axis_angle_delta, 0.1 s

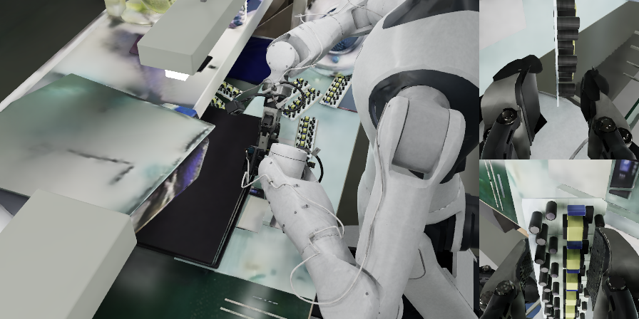R 325 4 150, 0 67 -75, 0 -75 -67, 43. L 218 41 165, 0 -75 -67, -3 -67 75, 27. Camera 90 878 1044, 23 -66 -72, -94 -33 0

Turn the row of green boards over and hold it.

right position: 0.0 0.0 0.0; rotation: -0.87 -0.25 -0.43 0.1; gripper: 0.0
left position: 0.1 -0.8 -0.4; rotation: 0.30 -0.65 0.70 0.3; gripper: 2.8
